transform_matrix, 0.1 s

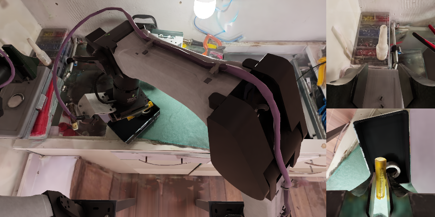R 272 80 93, -18 24 -95, 82 57 -1, 16. L 414 409 151, 97 0 -24, 1 -100 1, 51. Camera 59 -13 567, 43 2 -90, 1 -100 -2
right matrix: -0.539 0.823 -0.180 0.272 0.789 0.568 0.236 0.080 0.296 -0.014 -0.955 0.093; gripper: 0.016
left matrix: 0.243 0.006 0.970 0.414 0.007 -1.000 0.004 0.409 0.970 0.006 -0.243 0.151; gripper: 0.051

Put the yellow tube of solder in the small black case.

right matrix: -0.641 0.738 -0.210 0.267 0.706 0.674 0.217 0.099 0.302 -0.009 -0.953 0.097; gripper: 0.001
left gripper: 0.050
